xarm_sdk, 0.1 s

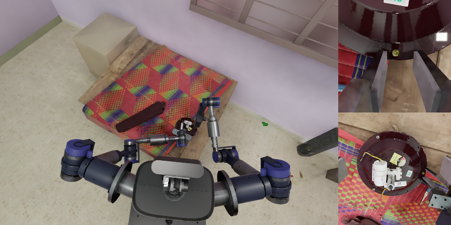R 507 -164 217, 0 0 -100, -99 17 0, 90. L 432 -65 67, 28 -9 -96, -34 -94 0, 23. Camera -120 23 1548, 46 3 -89, 10 -100 2
right.set_servo_cartesian([506.7, -164.1, 216.7, -179.8, -0.2, -99.6])
right.set_gripper_position(846)
left.set_servo_cartesian([432.2, -64.5, 66.6, -179.7, -17.0, -19.7])
left.set_gripper_position(220)

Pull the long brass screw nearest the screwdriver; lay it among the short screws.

right.set_servo_cartesian([506.8, -164.1, 216.7, -179.8, -0.2, -99.6])
right.set_gripper_position(845)
left.set_servo_cartesian([434.9, -60.3, 60.7, -179.8, -17.2, -19.3])
left.set_gripper_position(217)
